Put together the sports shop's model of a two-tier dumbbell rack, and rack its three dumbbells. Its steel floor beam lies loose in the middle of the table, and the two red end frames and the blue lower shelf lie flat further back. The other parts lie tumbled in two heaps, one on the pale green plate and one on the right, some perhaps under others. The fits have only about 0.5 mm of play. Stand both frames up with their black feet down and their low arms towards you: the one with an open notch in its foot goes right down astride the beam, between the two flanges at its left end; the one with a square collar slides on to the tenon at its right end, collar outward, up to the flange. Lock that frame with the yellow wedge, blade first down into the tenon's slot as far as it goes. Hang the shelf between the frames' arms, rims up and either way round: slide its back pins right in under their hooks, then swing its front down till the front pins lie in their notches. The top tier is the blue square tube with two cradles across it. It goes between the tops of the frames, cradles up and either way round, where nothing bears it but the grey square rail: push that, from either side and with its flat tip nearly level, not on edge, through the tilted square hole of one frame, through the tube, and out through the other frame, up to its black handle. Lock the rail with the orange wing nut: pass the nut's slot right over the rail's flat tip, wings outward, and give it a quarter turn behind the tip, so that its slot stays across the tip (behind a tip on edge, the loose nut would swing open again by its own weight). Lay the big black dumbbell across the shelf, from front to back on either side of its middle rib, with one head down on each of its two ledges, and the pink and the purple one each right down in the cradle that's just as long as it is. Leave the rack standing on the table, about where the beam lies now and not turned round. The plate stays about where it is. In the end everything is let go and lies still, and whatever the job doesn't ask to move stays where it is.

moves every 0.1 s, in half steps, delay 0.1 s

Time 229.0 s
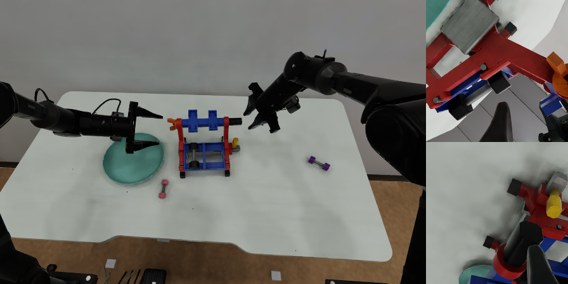C556 R526630353461591513538529412034 L460632355584550522522433571072

R581526488515454485500 L498506466508520532500
R581524486515454487500 L498506468508520532500
R581524486515454487500 L498506468508520532500
R584524489515452485500 L496508468510520532500
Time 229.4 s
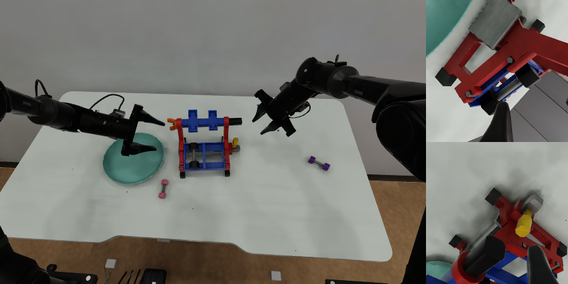C556 R535634351462592511561534428034 L461633350577562515540435564072

R584526489515452485500 L496508468510520532500
R584526489515452485500 L496508470510520532500
R583528487515452485500 L496508472510520532500
R583526487517452485500 L496510472510518530500
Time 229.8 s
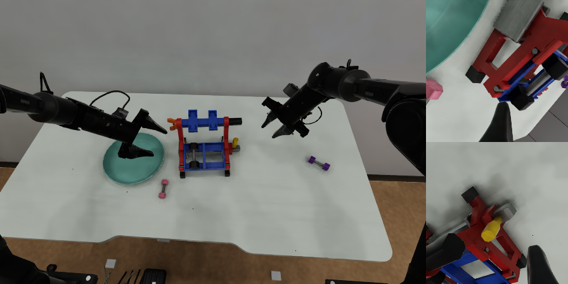C556 R543637349464593509579536450034 L461634345568573510557440555072

R583528485517452483500 L496512472510518530500
R583528485515452483500 L496512472510518530500
R583528485515452483500 L495512474510518532500
R585528483515452485500 L495514474510520532500
